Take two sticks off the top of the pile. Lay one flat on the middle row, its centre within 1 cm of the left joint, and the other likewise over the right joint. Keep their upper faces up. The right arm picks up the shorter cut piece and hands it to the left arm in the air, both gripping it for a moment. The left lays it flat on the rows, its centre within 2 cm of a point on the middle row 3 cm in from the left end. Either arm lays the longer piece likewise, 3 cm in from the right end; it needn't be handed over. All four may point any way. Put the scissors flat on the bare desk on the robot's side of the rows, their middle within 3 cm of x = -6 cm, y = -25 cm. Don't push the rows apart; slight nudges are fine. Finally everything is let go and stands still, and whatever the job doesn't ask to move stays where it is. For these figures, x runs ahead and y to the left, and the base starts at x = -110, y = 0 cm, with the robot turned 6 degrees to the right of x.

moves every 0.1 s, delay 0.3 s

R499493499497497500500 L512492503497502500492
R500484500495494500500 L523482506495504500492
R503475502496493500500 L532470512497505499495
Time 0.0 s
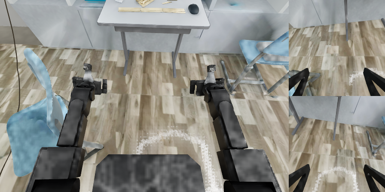C560 R576633346508555583599486499099e583608228 L440632348490555583599517501099e435608231

R506477505500496499500 L526474512501504498500
R503475507500496499493 L525477510500504498491
R499478502496494500493 L527480506495504499491
R503471505497493499500 L537472511497505499495
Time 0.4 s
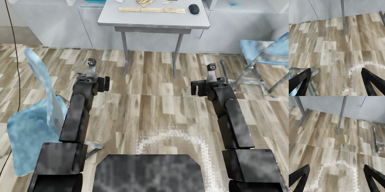C560 R576631343502563577599488508099e587607229 L447628349492563578599517496091e436607235

R504475507500496499500 L527475511501504498500
R503476507500496499500 L525478509500504498492
R500479501496494500500 L526480506495505499492
R503473504497493499500 L537474510496507498495
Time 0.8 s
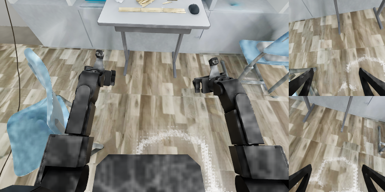C560 R575626343495569572598489517092e591605232 L456622351496568573598515491082e440607241

R504476507500496499500 L527475511501504498500
R503478506499496499492 L525479508499504498491
R499480501495494499492 L527483504494506498491
R502472504496493498500 L536475510496508497495
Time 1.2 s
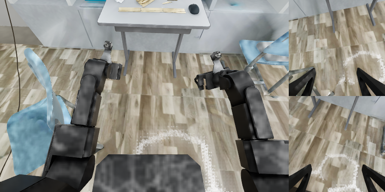C560 R575620343489574567596491525092e596603235 L466616353501573568598514484075e443606249

R501476506500495499500 L525478511500505498500
R502479505500496499500 L524484507498505499491
R499482499495494499500 L527488504493507499491
R501475503495493498500 L537479509494509498495e506484532
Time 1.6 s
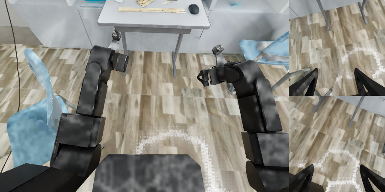C560 R574615342484579559594493534084e599600240 L475608355507577563597511476066e447603257

R502477507500496499500e521483516 L525479510498506499500e500487525
R502480505499496498492e524480514 L521484508498506501492
R501483497494493497492 L525488504493507500492
R500476503496493498500 L532484507493509499495
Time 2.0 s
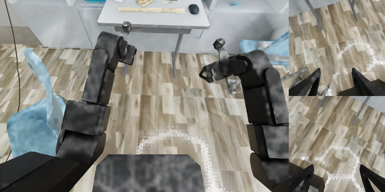C560 R573609342480583552591496541084e603597245 L486602357513582555594507467057e451599266

R501479506499496499500e522477516 L526480509498507498500e499482525
R502485503498497499500e526474512 L519487506498505499491e486481524
R505490498496496496500 L510494503497504503491
R501487502498497498500 L506496505497503503495
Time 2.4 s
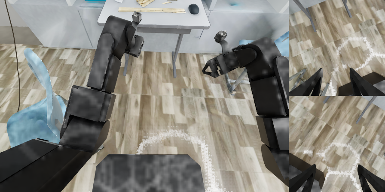C560 R572603341476587544587499549076e609591250 L495596359519586547591503458049e452594275

R498488502499497500500e517479511 L505492506499503503500
R500491502499498499500e521475509 L506494504498502501500e486480518
R508492501499498496500 L503497503499502502500e487483514
R501490502499498499500 L499497505499501503500
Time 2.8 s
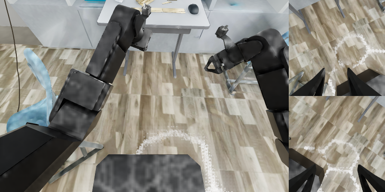C560 R572600341475589539585501553076e615584254 L502592360522588542588501452040e447586283

R499492501e513481507 L501497504499501501500
R499492502500499500500e517476508 L503497503499502500500
R507493500499498497500 L504497502e492486510
R503492501 L502498502e492487509
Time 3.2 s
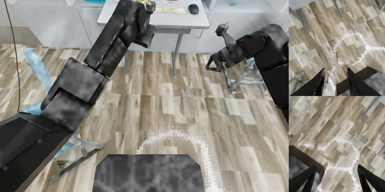C560 R572598340475590536583501555076e620578256 L505590360522589539586501449040e444580289

R500495502e504492504 L495498504501500503500
R500496501e504493503 L495501502
R503496501 L496501502
R502495502 L496500502
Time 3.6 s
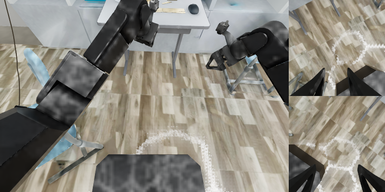C560 R573597340475591534583501556076e624573258 L507589360524590537585499447040e443576292

R502496502 L496500502
R501497501 L497500502
L498500501
hold
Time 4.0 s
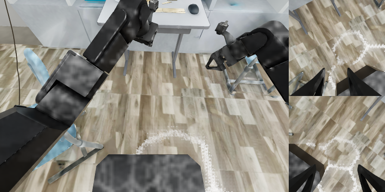C560 R573597341476591534582501557076e625572258 L507589361523590537585500447040e443576292

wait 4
B505500499
B510499499
B515499500
B518499500
B520498500
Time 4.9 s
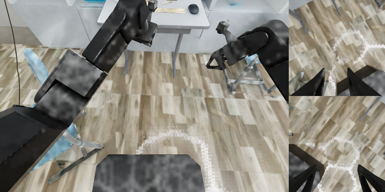C560 R573596341476591534582501557076e625571259 L506589361523590537585500448040e442576292

B520498500
B520498500
B520498500
B520498500
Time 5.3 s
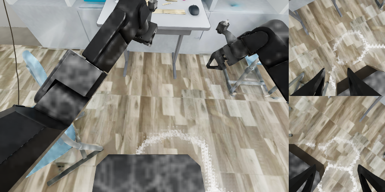C559 R564591344476591534583501556076e615566261 L497584365523590537585500447040e432571297

B520498500
B520498500
B520498500
B520498500
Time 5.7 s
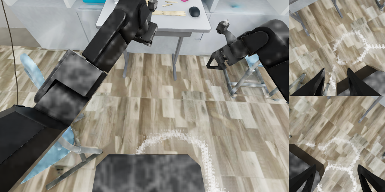C559 R569591343476591534582501557076e621566260 L502584363523590537585500448040e438571294

B520498500
B520498500
B520498500
B520498500
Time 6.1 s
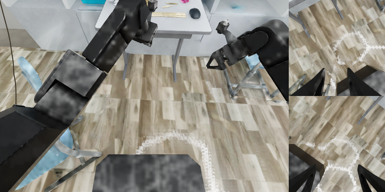C559 R571593346476591534582501557076e623568264 L503586366522590537586500448040e440573296

B520498500
B520498500
B520498500
B520498500
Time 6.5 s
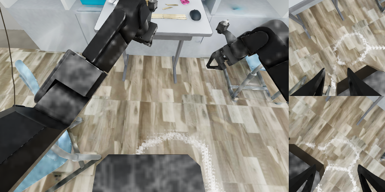C560 R569596345476591534582501557076e621571263 L501589365523590537585500448040e438575296

B520498500
B520498500
B520498500
B520498500
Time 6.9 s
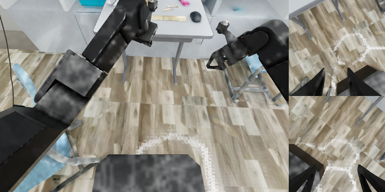C560 R574592340476591534582501557076e626567258 L506585360522590537586500448040e443572290

B521498500
B521498500
B521498500
B520498500
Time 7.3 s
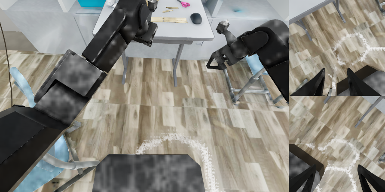C560 R570594343476591534582501558076e623569261 L502587362522590538586500449040e439574292

B520498500
B520498500
B520498500
B520498500
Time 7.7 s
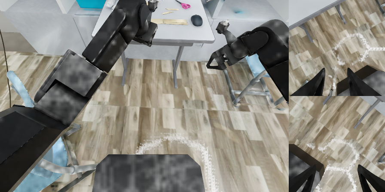C560 R570594343476591534583501556076e621569260 L503587364523590537585500447040e439574295

B520498500
B520498500
B520498500
B520498500
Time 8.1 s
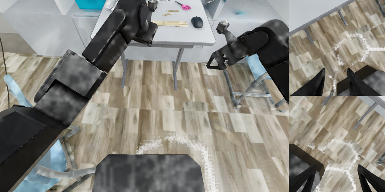C560 R575595342476591534583501556076e626570259 L507588363523590537585500447040e443575294

B520498500
B520498500
B520498500
B520498500
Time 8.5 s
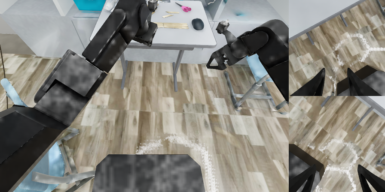C559 R570594347476591534582501557076e623569265 L503587367522590537586500448040e440574297

B520498500
B520498500
B520498500
B520498500
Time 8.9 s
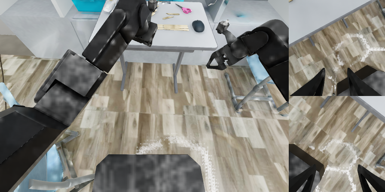C561 R573600344476591534582501557076e625575262 L505593364522590537586500448040e442580294

B520498500
B521498500
B521498500
B521498500
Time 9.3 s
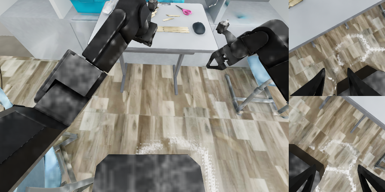C560 R569594344476591534582501557076e622569262 L501587363522590538586500449040e438574294

B520498500
B520498500
B520498500
B520498500
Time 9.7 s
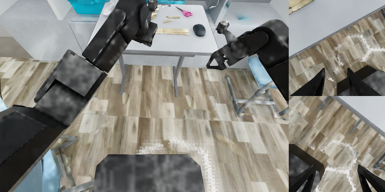C560 R569593338476591534583501556076e621568255 L502586358523590537585500448040e438572289

B520498500
B520498500
B520498500
B520498500
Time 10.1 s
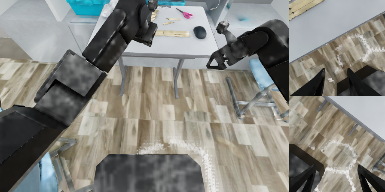C560 R569594344476591534583501556076e621569261 L502587364523590537585500448040e438573295

B520498500
B520498500
B520498500
B520498500
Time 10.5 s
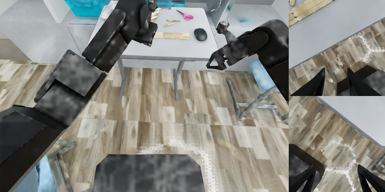C560 R570594346476591534582501557076e622569264 L502587366522590537586500448040e439574296

B520498500
B520498500
B520498500
B520498500
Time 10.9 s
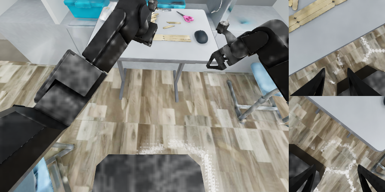C559 R566591348476591534582501557076e618566265 L499584368523590537585500448040e435571299

B520498500
B520498500
B520498500
B521498500
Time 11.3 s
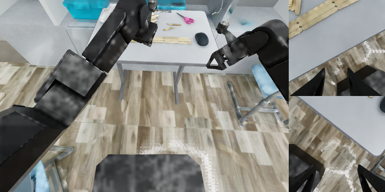C560 R569595342476591534583501556076e621570260 L502588363523590537585500448040e438574294

B521498500
B521498500
B520498500
B520498500
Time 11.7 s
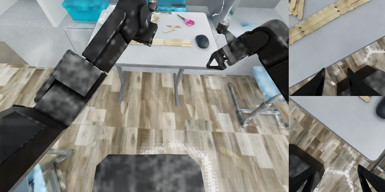C560 R567594345476591534582501557076e619569263 L499587365522590537586500448040e436573296

B520498500
B520498500
B520498500
B520498500
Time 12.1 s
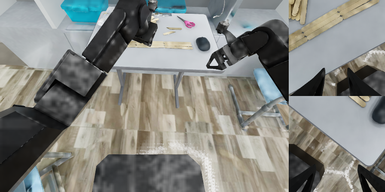C559 R571596345476591534582501557076e623571263 L503589365522590537586500448040e440576295

B520498500
B520498500
B520498500
B520498500
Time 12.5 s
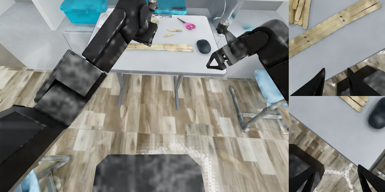C559 R569594345476591534582501558076e622569263 L502587364522590538586500449040e439574295

B520498500
B520498500
B520498500
B520498500
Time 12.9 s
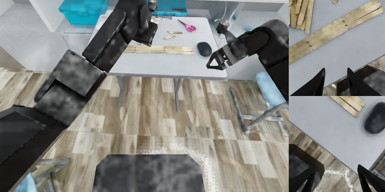C559 R568594347476591534582501558076e621569265 L501587366522590538586500449040e438574296

B520498500
B520498500
B520498500
B520498500
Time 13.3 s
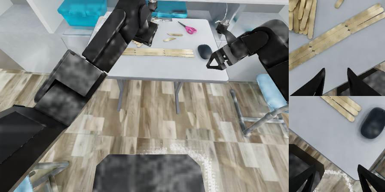C560 R567593347476591534583501556076e619568265 L500586368523590537585500448040e436572299

B520497500
B521497500
B521498500
B521498500
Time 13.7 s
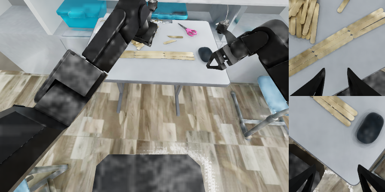C560 R569595345476591534582501557076e622570263 L502588365522590537586500448040e438574296

B520498500
B520498500
B520498500
B520498500
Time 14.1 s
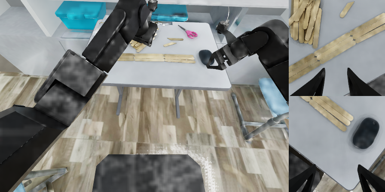C560 R567593343476591534583501556076e618567260 L499585364523590537585500447040e435572295

B520498500
B520498500
B520498500
B520498500
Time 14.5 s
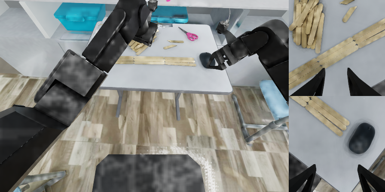C560 R571596343476591534582501557076e623571261 L503589364522590537585500448040e440576294

B520498500
B520498500
B520498500
B520498500
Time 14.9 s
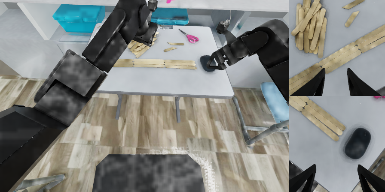C560 R567593342477591534583501555076e618568259 L500586364523590537585500447040e436572296

B520498500
B520498500
B520498500
B520498500
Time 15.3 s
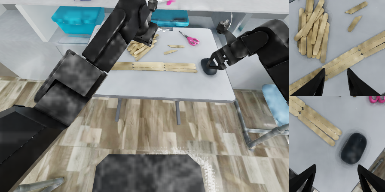C560 R569595344476591534582501557076e621570262 L501588364523590537585500448040e438575295

B520498500
B521498500
B521498500
B521498500
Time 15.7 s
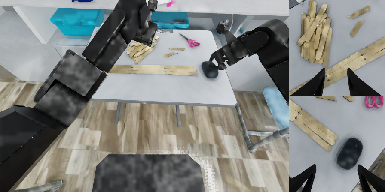C560 R573594343476591534582501558076e625569261 L505587363522590538586500449040e442574293

B520498500
B520498500
B520498500
B520498500
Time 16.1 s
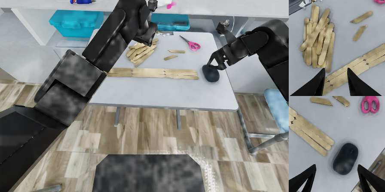C559 R571593345476591534582501557076e623568263 L503586365523590537585500448040e440572296

B520498500
B520498500
B520498500
B520498500
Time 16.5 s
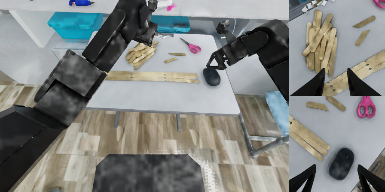C560 R574591342476591534582501557076e627566260 L507584362522590537586500448040e444571293

B520498500
B520498500
B520498500
B520498500
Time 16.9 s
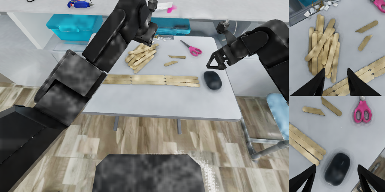C559 R567593342476591534582501558076e620568261 L499586362522590538586500449040e437573292

B520498500
B520498500
B520498500
B520498500
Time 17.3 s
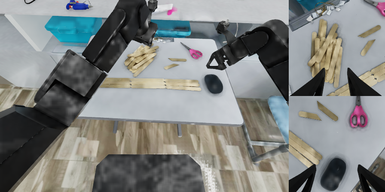C560 R572592345476591534583501556076e623567263 L505585366523590537585500447040e441572297

B520498500
B520498500
B520498500
B520498500
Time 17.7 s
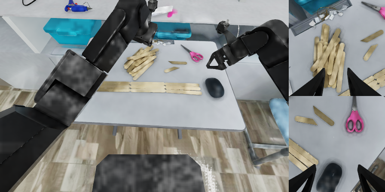C560 R571594344475591534582501558076e624569262 L504587363522590538586500449040e441574293

B520498500
B521498500
B521498500
B521498500
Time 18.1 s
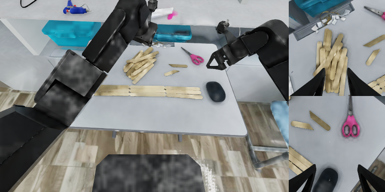C560 R569591345475591534581501558076e623566264 L501584364522590538586500450040e439571293

B520498500
B520498500
B520498500
B520498500
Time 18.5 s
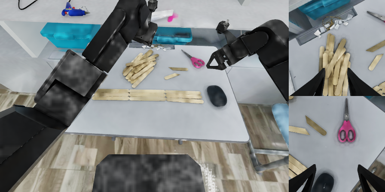C560 R570594343476591534582501557076e622569261 L503587364522590537585500448040e439574294

B520498500
B520498500
B520498500
B520498500
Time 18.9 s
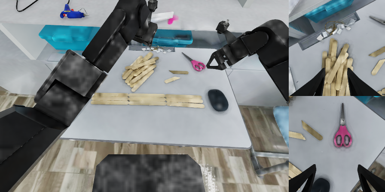C560 R570594347476591534582501557076e622569265 L502587367522590537586500448040e439574297

B515498500
B510498500
B506499500
hold
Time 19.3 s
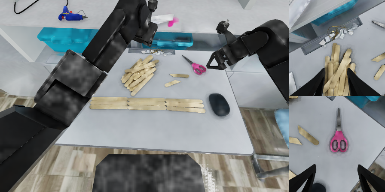C560 R569594343476591534582501557076e621569261 L501587363522590537586500448040e438574294

hold
hold
hold
R494511509 L505505500501505501500
